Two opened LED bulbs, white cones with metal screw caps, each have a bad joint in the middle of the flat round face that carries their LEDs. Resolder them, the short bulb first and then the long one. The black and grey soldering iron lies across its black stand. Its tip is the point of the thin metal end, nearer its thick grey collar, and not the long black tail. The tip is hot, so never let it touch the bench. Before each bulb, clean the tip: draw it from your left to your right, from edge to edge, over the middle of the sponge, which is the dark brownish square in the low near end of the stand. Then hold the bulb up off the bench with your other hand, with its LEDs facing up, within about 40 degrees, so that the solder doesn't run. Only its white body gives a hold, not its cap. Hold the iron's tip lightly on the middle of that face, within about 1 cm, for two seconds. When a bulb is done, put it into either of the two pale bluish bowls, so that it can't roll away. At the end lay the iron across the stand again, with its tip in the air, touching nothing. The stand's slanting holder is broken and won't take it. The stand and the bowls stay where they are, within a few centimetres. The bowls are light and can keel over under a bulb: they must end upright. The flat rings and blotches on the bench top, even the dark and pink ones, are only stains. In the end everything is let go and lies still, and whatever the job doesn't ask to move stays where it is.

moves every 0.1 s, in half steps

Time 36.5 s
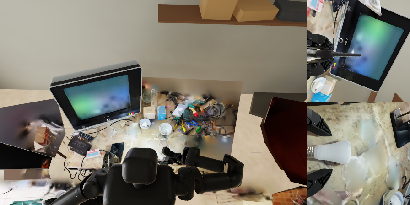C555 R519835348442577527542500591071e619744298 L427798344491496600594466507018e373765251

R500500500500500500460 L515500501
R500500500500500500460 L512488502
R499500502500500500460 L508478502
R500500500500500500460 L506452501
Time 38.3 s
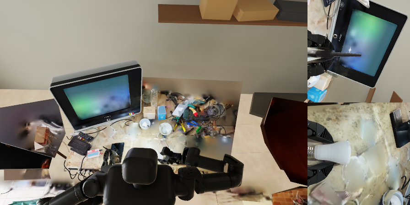C555 R519835348442576527542500591045e619744298 L430783344491498600594466508018e369758251

L499492502
L499494502
hold
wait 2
R498490499502500501490 L506494506502502501490
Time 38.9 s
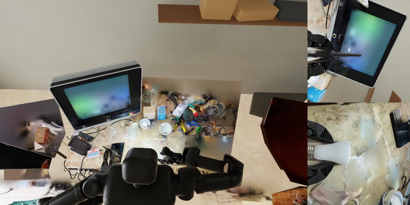C555 R519835348442577527542500591045e619744297 L431782345491497600594466507018e369758252

R497482501503502504490 L511488508502506501490
R490464506508502511490 L524472520503512499490
R485450510511504517490 L533460527503516499490
R477446517514506524490 L547444539504524500490
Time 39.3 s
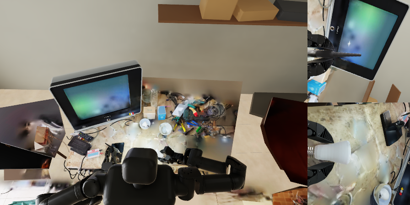C555 R517827351436569534545498589045e620741294 L436776349501496600594466498018e366756258

R471446525516506529490 L557436547506530501490
R469454533519508533490 L562428549508534502490
R466460541521510536490 L564428550508536502490
R462464541521508536490 L567426552510538503490e477456590
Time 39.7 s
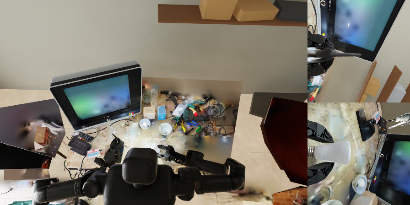C555 R510817359424545546550496586045e619744294 L449763359525493596591467474018e360748275

R464464542521508536490 L566426554510538503490e484450589
R464462542521510536490 L564428553511536501490
R464464542519510536490 L567428552511538501490
R463462544521508536490 L563432552510536503490e499448570
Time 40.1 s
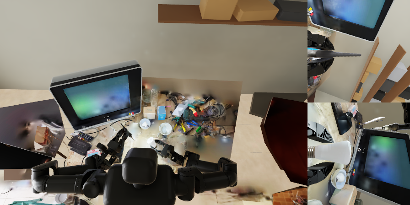C555 R503808368419515556557497582045e615755299 L462751370550489586580469449018e358738291

R464460546521508536490e458584518 L564434550512536504490e508428591
R468466542519508533490e457580513 L559450546508528502490
R474468536516508529490 L564466541508526502490
R481478526512506520490 L562492533505522503490
